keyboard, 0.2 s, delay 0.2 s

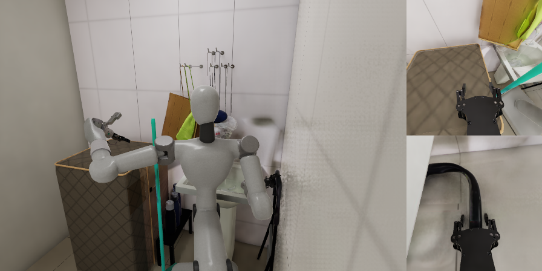R 510 729 1343, 88 4 47, 6 -100 -2, 60. L -533 459 1387, 30 57 76, 93 0 -37, 71. Camera 783, 0 29 96, 100 0 0

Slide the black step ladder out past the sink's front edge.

R> s1
